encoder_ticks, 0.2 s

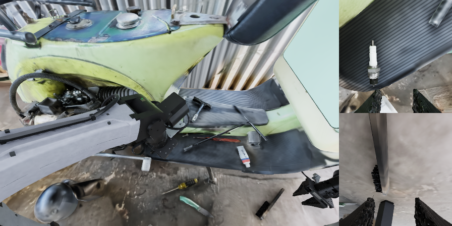R joints -62 159 95 -55 -3 -12, 152 -580 -188, -19 44 -87, -79 -60 -13, 41. L joints -46 104 82 -56 -5 -6, 274 45 98, 19 -8 -98, -64 -76 -6, 32. Camera 70 16 553, 61 1 -79, 1 -100 0
1345,3854,3132,1418,2019,1914,41,1524,3236,2976,1409,1994,1982,32

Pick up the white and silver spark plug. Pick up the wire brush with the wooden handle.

1368,3906,3173,1353,2023,1949,40,1537,3258,2968,1423,1981,1997,32
